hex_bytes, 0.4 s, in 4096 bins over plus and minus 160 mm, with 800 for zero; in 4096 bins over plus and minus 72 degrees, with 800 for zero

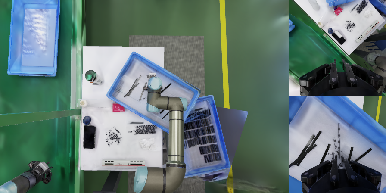R 55 1273 104, 0 100 -1, 100 0 7, 16. L -514 974 -336, -1 100 0, 69 0 -72, 23. Camera 1323, 0 100 4, 100 0 0

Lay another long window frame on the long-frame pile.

8088048987FF805800D30800800800800800800BD9
